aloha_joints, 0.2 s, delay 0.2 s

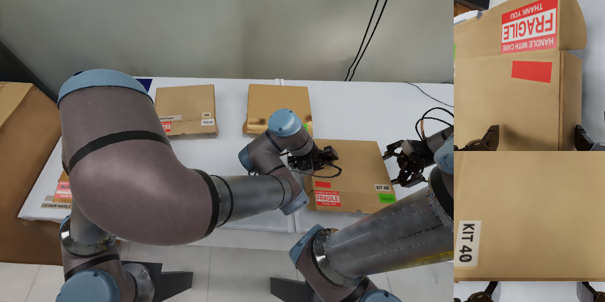R joints 39 -78 117 -118 -80 39, 414 -530 59, 0 26 -97, 100 0 0, 88. L joints 30 -56 103 -168 -107 -64, 415 -290 72, 1 -58 -81, -1 81 -58, 88. Camera 75 2 750, 50 5 -87, 6 -100 -2
[0.528, -0.978, 1.797, -2.937, -1.871, -1.120, 1.00, 0.688, -1.358, 2.050, -2.056, -1.402, 0.681, 1.00]

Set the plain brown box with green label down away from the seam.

[0.529, -0.958, 1.807, -2.969, -1.874, -1.117, 1.00, 0.686, -1.336, 2.064, -2.086, -1.400, 0.678, 1.00]
